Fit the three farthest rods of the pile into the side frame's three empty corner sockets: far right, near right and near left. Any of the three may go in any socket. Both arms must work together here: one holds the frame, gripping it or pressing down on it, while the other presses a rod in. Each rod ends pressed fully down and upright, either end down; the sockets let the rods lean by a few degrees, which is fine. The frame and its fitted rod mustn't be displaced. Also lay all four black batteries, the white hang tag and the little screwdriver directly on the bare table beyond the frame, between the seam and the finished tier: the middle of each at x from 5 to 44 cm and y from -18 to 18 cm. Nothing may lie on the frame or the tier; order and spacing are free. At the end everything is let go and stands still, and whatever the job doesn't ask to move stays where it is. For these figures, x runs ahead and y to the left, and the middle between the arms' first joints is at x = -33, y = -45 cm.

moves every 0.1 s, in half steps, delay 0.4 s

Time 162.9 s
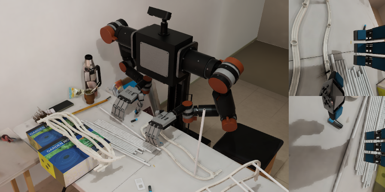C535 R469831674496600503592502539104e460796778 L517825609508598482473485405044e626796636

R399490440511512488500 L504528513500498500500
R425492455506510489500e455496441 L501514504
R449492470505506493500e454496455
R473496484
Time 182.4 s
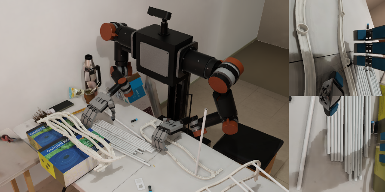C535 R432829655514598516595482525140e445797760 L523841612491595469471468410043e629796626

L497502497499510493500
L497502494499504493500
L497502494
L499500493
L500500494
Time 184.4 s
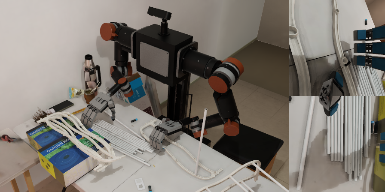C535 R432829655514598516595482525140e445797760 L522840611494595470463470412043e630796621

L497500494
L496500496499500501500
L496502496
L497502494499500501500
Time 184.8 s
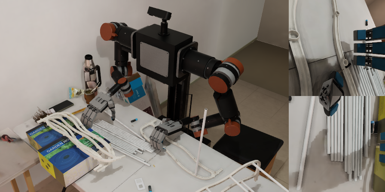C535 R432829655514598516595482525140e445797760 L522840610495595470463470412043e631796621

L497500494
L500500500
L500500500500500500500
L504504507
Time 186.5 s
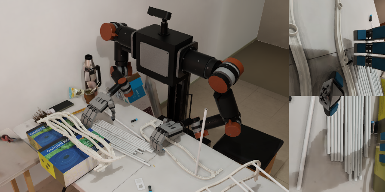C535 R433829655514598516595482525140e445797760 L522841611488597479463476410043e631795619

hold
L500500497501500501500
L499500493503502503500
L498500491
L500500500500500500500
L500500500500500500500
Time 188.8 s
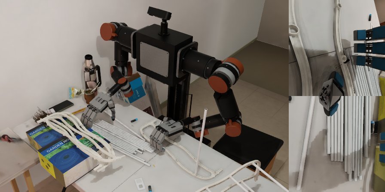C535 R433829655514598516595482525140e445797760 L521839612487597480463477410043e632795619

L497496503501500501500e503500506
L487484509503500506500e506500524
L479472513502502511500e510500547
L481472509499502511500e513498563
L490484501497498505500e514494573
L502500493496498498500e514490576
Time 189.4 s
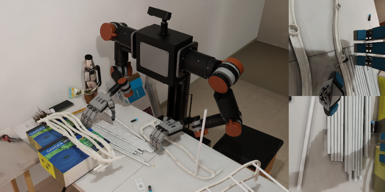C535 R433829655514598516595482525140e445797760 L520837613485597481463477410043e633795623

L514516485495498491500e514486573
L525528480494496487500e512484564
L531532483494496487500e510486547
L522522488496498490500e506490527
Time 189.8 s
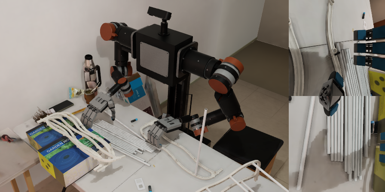C535 R433829655514598516595482525140e445797760 L517833614480596480463474411044e636794636

L509508495e502496511
hold
hold
hold
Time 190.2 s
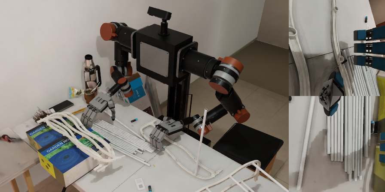C535 R433829655514598516595482525140e445797760 L522839611489596476462473411044e638791646

hold
L499506499500496503500
L497512500497494505500
L497510500
L497508497
L497504494e500506482
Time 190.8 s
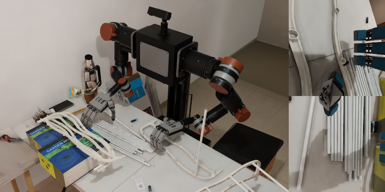C535 R433829655514598516595482525140e445797760 L522839611488596476464473411044e637791647

L497502494501500499500e501506480
L496502496
L496500496
L496500496
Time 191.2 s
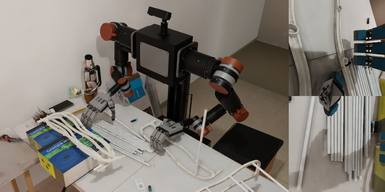C535 R433829655514598516595482525140e445797760 L522841610488596475465472411044e635792647

L497500494
L499500496
L499500499503500500500
L499502501508502500500
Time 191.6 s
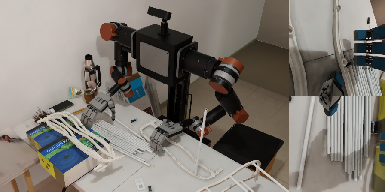C535 R433829655514598516595482525140e445797760 L521841609488596475465472411044e635792645

L500504503513504499500e511502477
L500502500507502499500e507502478
L499502501
hold
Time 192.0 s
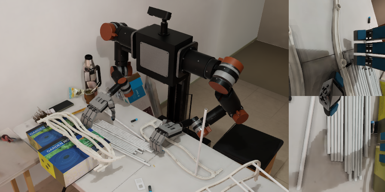C535 R433829655514598516595482525140e445797760 L521841609487597478464475410043e635793644

hold
hold
hold
L501502501501506499495
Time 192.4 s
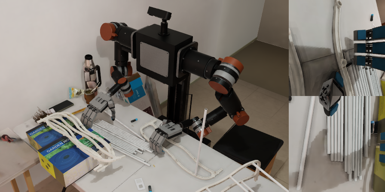C535 R433829655514598516595482525140e445797760 L520841609487597481464477410043e636793641

L503500503501512499494
L501502501500508500500
L500504500
L500504500
L500504500e499502484
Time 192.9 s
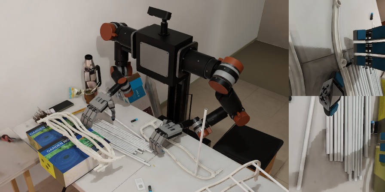C535 R433829655514598516595482525140e445797760 L521841609487597482459478411039e637793640

Le501502486
hold
hold
hold
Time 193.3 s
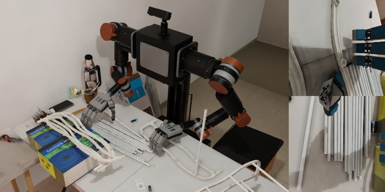C535 R433829655514598516595482525140e445797760 L521842609486597482459477412038e638793637

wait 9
L501502501501500499493
L501502501501500499493
hold
hold
hold
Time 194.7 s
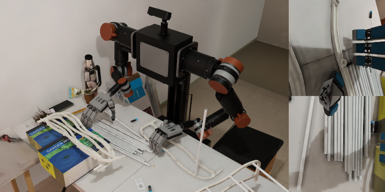C535 R433829655514598516595482525140e445797760 L520841609486597482459478412032e638793636

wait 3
L501502501499500501500
hold
L500502500499500501500
L500502500497500503500
hold
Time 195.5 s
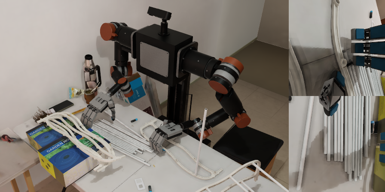C535 R433829655514598516595482525140e445797760 L521842609486597481459477412032e638793636

hold
hold
hold
L500498500
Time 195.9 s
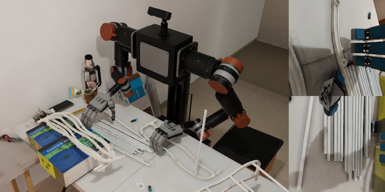C535 R433829655514598516595482525140e445797760 L521842609485597479460475412032e638794636

hold
L500494500
L499492501
L499486501
L499478501
L501488501
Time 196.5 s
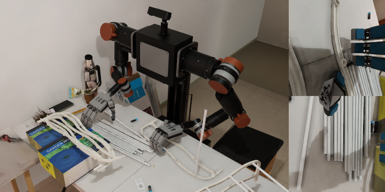C535 R433829655514598516595482525140e445797760 L521841609485597479459475412032e638793636

Le502500490
hold
hold
hold
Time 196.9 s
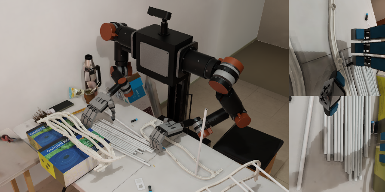C535 R433829655514598516595482525140e445797760 L521838609485597479460475412032e639793636

hold
hold
hold
L495490494
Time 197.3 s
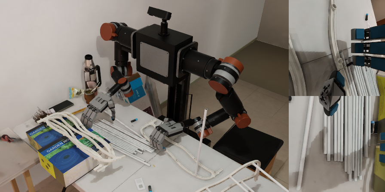C535 R433829655514598516595482525140e445797760 L521838609485597479459475412032e639793635

L491480487
L486474475
L483470466500498500500
L477478451502488496500
L471490435503480492500
L469494429505478493500
L469496426505478493500e432514517
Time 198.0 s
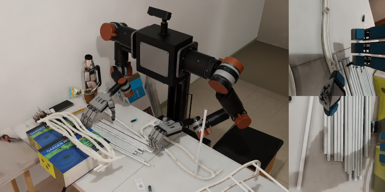C535 R433829655514598516595482525140e445797760 L518833604485597479460475412032e637794636

L467496425505476493500e424510517
L466496426505476493500
L467498425505478493500
L469498423505478493500
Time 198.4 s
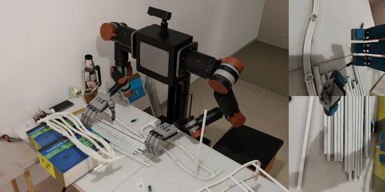C535 R433829655514598516595482525140e445797760 L511832587497598481475480405032e623796641

L478498421505478493500
L483498421505478493500
L492500422505478493500
L499502421503478495500
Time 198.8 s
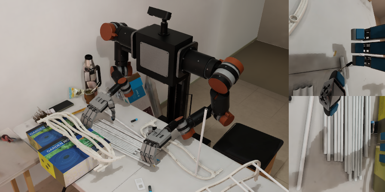C535 R433829655514598516595482525140e445797760 L505832572506598483489484402032e606797644

L509504420503480495500e448494463
L514504420503482495500e459496457
L520506423503484495500
L527506425503484495500
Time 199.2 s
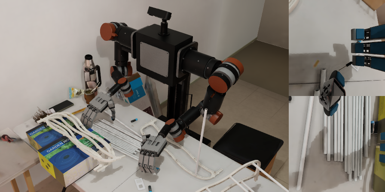C535 R433829655514598516595482525140e445797760 L504833552515598489507488401032e588794641

L530506425503484495500
L531508424503486495500e479496446
L528508427502486496500e486496440
L525506429502486496500
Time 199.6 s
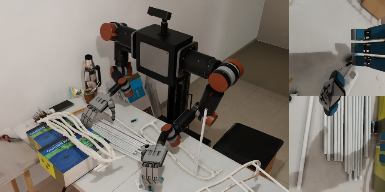C535 R433829655514598516595482525140e445797760 L509834535521598494519489402032e579793632

L520518450502490496500
L512528471501494499500
L505528485
L502526496e516504473
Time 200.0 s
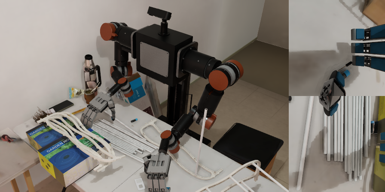C535 R433829655514598516595482525140e445797760 L515836521525597498528490405032e576792623

L500518500e515504478
L499508499
L500504500
hold
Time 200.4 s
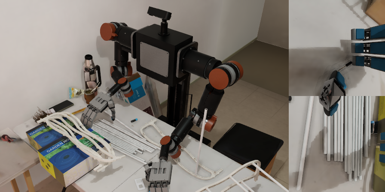C535 R433829655514598516595482525140e445797760 L517843517525597499531491405032e575791617

hold
hold
L500502500499500499514
L500502500499500499513
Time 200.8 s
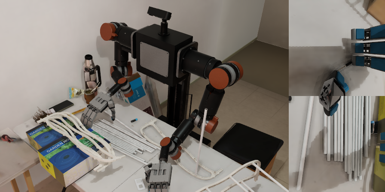C535 R433829655514598516595482525140e445797760 L516844517525597499531491405032e577791614

L501502499500500500506
hold
hold
hold
hold
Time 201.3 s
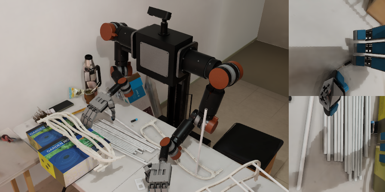C535 R433829655514598516595482525140e445797760 L516844517525597498531490405040e577791615

L501482501500500500511
L500462503500500500511
L498464537500506500505
L499470571500512500500
L499480598500518503500
L499484616499522501500e568520576
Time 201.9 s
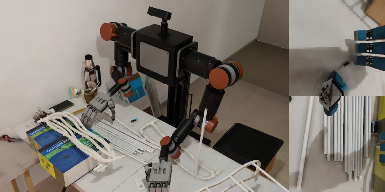C535 R433829655514598516595482525140e445797760 L516839517526597498531490405050e578792619

L502488622499522499500e575514569
L496486622499524501500
L496488622499526501500
L495490620500528500500
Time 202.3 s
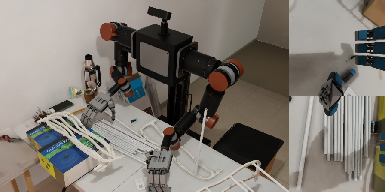C535 R433829655514598516595482525140e445797760 L516833537525596493518488402051e585794633

L490492618499530499500
L486494620497532500500e578500506
L483496619499536501500e576502492
L481494619499538501500
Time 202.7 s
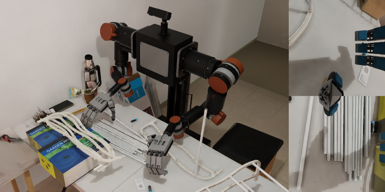C535 R433829655514598516595482525140e445797760 L515830567522596486495487401052e604796646

L479496618499536499500
L476498618499536499500
L474502617497532500500e524500482
L472504616497530500500e509502484
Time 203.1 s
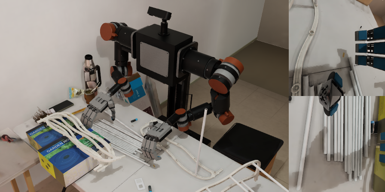C535 R433829655514598516595482525140e445797760 L511828590518596480471485405052e616795647

L469504616497528500500
L468506614499524499500
L468506614500522500500
L468506614500522500500
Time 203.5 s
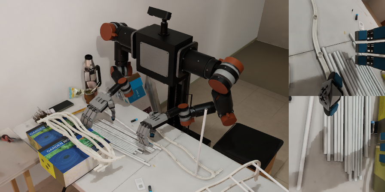C535 R433829655514598516595482525140e445797760 L504829620512596473446484418052e621795646

L467506613499522499500
L465506614497522500500
L469506606499520501500
L472506598500518500500
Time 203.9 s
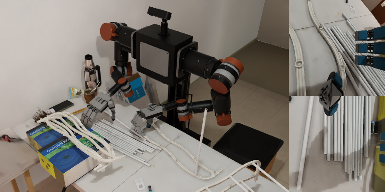C535 R433829655514598516595482525140e445797760 L497831646508595471432484429052e617794648

L479504572499514499500
L484500549500510500500
L492500524
L498500504
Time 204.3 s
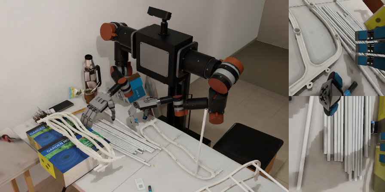C535 R433829655514598516595482525140e445797760 L492832666504595469423483439052e611793651

hold
hold
L484510503
L471522507
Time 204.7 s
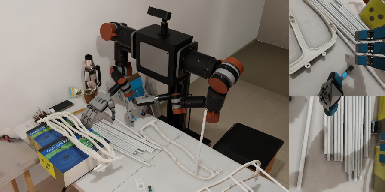C535 R433829655514598516595482525140e445797760 L490833673503595469420483442052e605793652

L467528505
L469532504
L482526500
L494522500
L499518499
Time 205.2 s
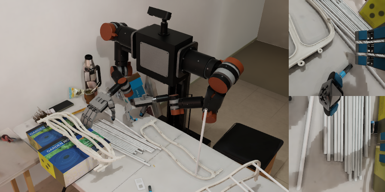C535 R433829655514598516595482525140e445797760 L484838674503595470420484442052e600792650

L499512499
L500504500
hold
hold
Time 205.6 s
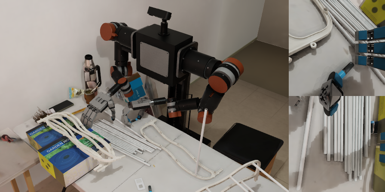C535 R433829655514598516595482525140e445797760 L483843674503595469420484442052e595792649

hold
L500500500500502500481
L500500500500502500481
hold
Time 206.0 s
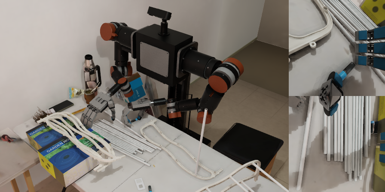C535 R433829655514598516595482525140e445797760 L483843674502595469420483442052e595792648

hold
hold
hold
hold
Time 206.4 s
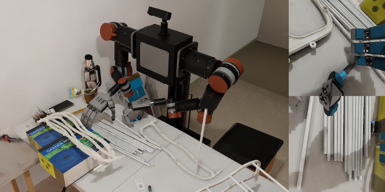C535 R433829655514598516595482525140e445797760 L483843674502595469420483443037e595792648

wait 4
R496520493 L500484500
R491540484 L501466499
R491540490 L513470470501496501500
R495536494 L523478439500494503500
R502530493e477496489 L532486415498492504500
R507522493e477496486 L538492402501490504500
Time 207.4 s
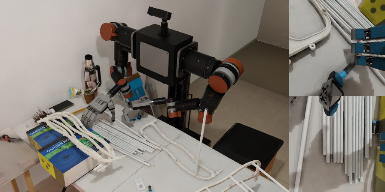C535 R432834653514598516595482525140e443796759 L483838672502595469420483443037e599793647

R515508487 L540494397501490504500
R524500482500496500500 L539492393498490504500
R528498480 L539492393498492504500
R528500480500498500500 L540494395500492506500
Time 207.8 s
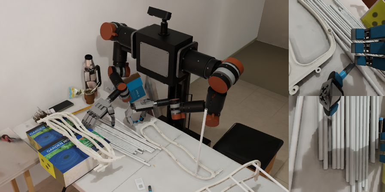C535 R432840651514598516595482525140e441796757 L489835656501595469424481438036e608796642

R530500479500496500500e499490472 L540494395498490504500
R531498478500494500500e493490471 L539494393498490504500e546496446
R530496476500494503500 L539494393498490504500
R531498475500494500500 L537494392497488503500
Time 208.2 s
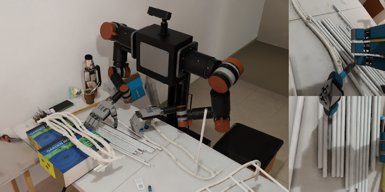C535 R438840647514598516595482527140e443795752 L498833632499595470429478433036e619797629

R533498474500492500500 L536496393500488503500
R534498475500490500500 L534498391501486501500
R535498474500490500500e493486471 L532500391501484499500
R534498475500492500500e492484467 L530500393501484499500
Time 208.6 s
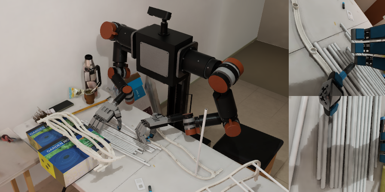C535 R445840642513598517593482531140e443793747 L506832609499595469436476427036e628796617

R533496474499490501500 L529500391503482497500
R534498472499490501500 L527502390503480497500
R530498476501492501500 L526504391503478497500e497494476
R527498479500492500500 L526504391502476496500e487500485
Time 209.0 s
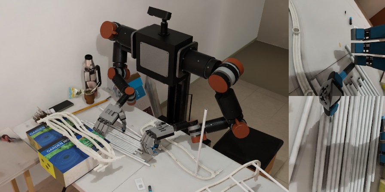C535 R453840637512598518591482537140e445790741 L513832585502596471445477420036e633794608

R506488500e478496493 L522502392503470495500
R485476522e460504509 L519504389503464495500
R484466530 L515506393503460495500
R490458533 L513506392503456492500
